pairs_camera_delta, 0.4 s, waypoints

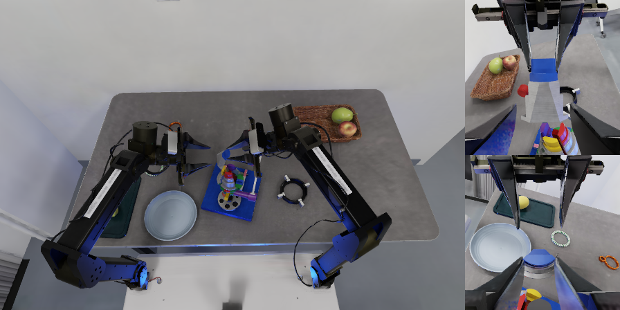R -4 -4 767, -88 22 43, -8 -94 32, 26. L -74 5 773, 94 2 33, 9 95 -31, 47. Camera 986, -3 -53 -85

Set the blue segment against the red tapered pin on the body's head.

R: position x=+26 y=+34 z=+20 rotation rx=-8.4 ry=+16.2 rz=+1.5 grip=-26 | L: position x=+35 y=+42 z=+41 rotation rx=-11.5 ry=-15.7 rz=-6.3 grip=+18
